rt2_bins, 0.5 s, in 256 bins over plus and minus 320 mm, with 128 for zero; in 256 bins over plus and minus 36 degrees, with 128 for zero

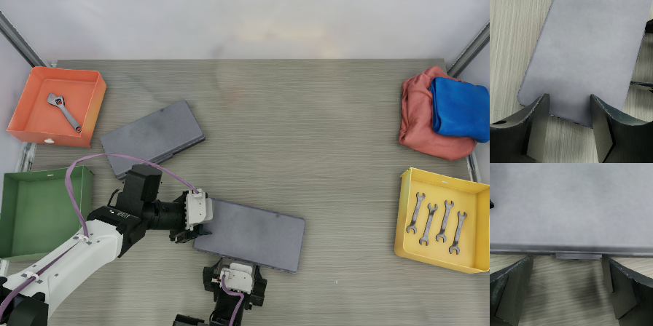R 215 9 19, 92 -18 -36, -19 -98 1, 76. L 309 83 57, 8 -83 -55, -99 -10 0, 45. Camera 135 -7 863, 37 1 -93, 1 -100 0

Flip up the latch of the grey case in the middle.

0 128 128 128 128 127 128 47 128 128 128 128 128 128 133
